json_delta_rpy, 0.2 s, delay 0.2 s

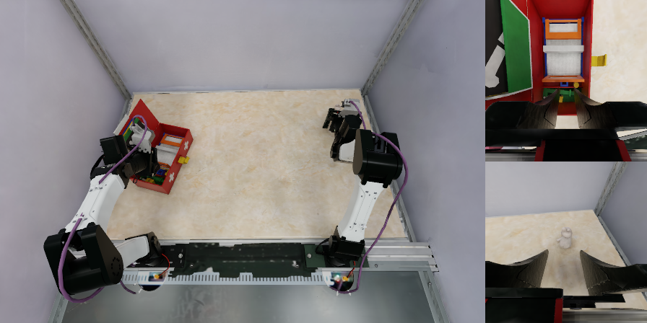R 550 -398 58, 97 -17 -15, -17 -99 0, 69. L 303 330 100, 68 -18 -71, -26 -97 1, 30. Camera -107 -19 862, 48 3 -88, 0 -100 -3

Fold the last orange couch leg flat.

{"left": {"position": {"x": 0.2, "y": -0.4, "z": -0.4}, "rotation": {"roll": -0.2, "pitch": 0.1, "yaw": 0.1}}}
